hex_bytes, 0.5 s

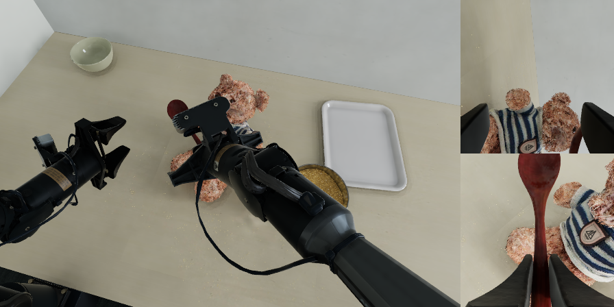R -48 439 239, -38 74 56, 86 6 51, 12. L -225 470 286, 44 34 83, 17 -94 30, 71. Camera 628, 0 88 47, 100 0 0

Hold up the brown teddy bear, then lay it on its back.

7B5A966717F383277AFFF6F4808A6F8246068994C2
